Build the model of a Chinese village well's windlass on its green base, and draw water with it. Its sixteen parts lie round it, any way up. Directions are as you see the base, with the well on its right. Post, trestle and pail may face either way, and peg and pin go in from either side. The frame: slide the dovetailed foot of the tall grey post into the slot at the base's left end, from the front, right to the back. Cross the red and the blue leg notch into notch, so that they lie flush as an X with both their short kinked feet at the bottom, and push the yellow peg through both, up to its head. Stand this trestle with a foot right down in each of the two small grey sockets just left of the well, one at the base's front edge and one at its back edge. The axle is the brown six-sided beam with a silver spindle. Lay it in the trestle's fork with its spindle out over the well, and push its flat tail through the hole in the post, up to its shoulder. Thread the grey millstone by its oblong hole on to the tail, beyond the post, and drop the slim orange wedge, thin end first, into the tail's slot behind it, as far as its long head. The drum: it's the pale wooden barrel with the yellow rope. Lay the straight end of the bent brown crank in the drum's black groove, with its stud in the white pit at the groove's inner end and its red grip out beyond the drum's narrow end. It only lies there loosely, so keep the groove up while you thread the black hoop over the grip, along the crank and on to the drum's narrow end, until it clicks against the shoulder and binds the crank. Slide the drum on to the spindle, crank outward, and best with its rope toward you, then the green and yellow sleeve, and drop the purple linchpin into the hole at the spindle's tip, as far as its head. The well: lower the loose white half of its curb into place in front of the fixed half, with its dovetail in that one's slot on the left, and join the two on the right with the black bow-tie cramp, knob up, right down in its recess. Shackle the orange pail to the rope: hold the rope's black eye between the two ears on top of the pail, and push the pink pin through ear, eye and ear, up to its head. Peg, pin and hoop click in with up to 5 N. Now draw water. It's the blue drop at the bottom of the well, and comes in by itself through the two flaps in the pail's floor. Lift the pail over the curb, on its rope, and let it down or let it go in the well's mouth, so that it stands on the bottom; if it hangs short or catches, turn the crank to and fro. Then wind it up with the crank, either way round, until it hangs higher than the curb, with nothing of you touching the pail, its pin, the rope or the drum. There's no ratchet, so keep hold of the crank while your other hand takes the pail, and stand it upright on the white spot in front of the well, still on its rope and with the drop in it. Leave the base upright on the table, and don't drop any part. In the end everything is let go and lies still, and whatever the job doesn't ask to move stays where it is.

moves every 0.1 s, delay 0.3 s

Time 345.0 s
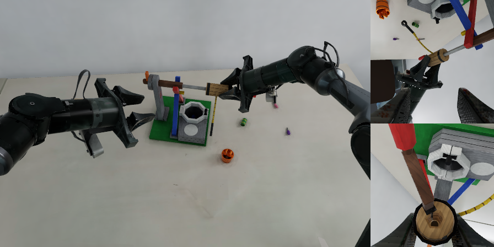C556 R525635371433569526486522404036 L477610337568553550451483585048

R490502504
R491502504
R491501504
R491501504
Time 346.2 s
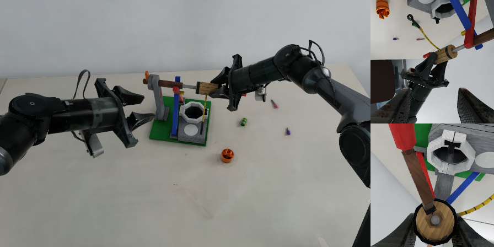C556 R518635372433570526485522404036 L477610337568553550451483585048

R491501504
R492501503
R491501503
R491501504
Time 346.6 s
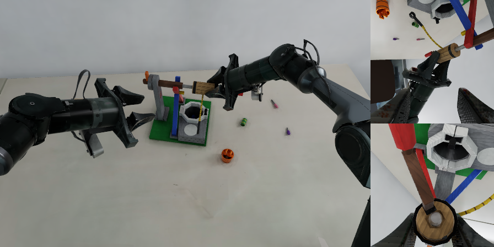C556 R515635373433570526486522403036 L477610337568553550451483585048

R491501504
R491501504
R491501504
R491501503
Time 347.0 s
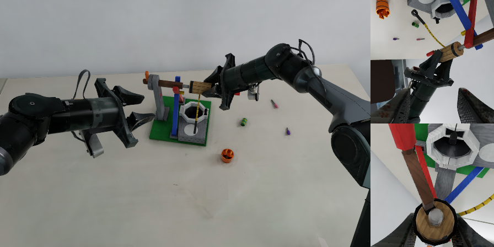C556 R513635373433570526485522403036 L477610337568553550451483585048

R491501503
R491501504
R492501504
R494501503
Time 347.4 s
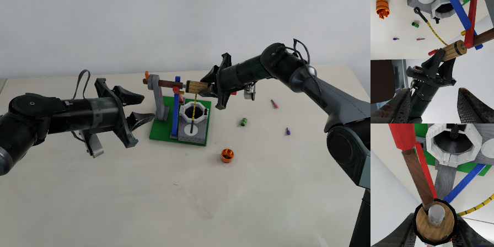C556 R511635373433570526485522403036 L477610337568553550451483585048

R497501502
R498501502
R498501502
R498501502
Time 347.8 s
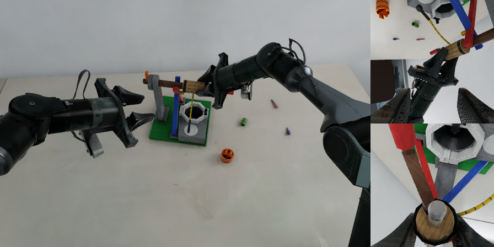C556 R509635374433570526485522403036 L477610337568553550451483585048

R499501502
hold
hold
hold
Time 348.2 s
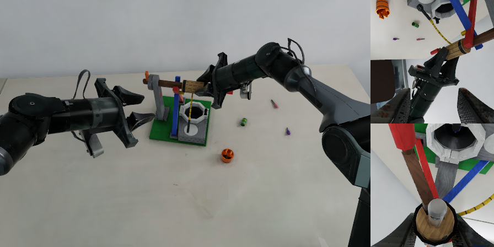C556 R508635374433570526486522404036 L477610337568553550451483585048

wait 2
R500500500
R499500500500500500514
R499500500500500500512
R500500500500500500507
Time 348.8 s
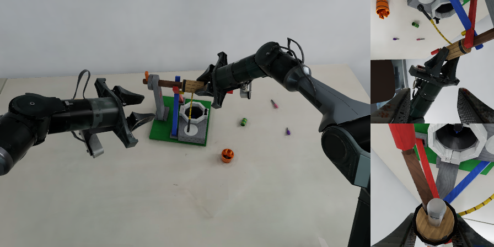C556 R508635374434570526486523404036 L477610337568553550451483585048

hold
R502501501
R502501501
R511493497
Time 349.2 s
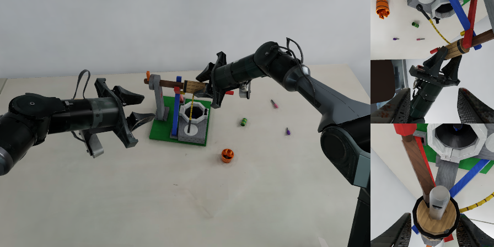C556 R508635374433570526486522404047 L477610337568553550451483585048

R519485493
R529477485500499498500
R536472479501497495500
R532483473502492489500
R527497470504489483500
R523511471504486479500
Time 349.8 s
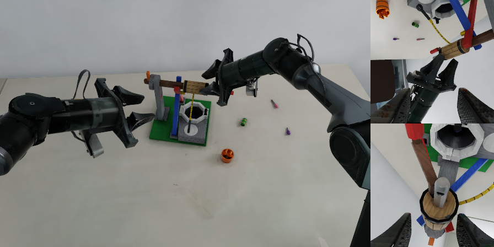C556 R513630373434570527485523404047 L477610337568553550451483585048

R522518474504486478500
R522523478504485478481
R524527481505486477481
R525532484505485477491
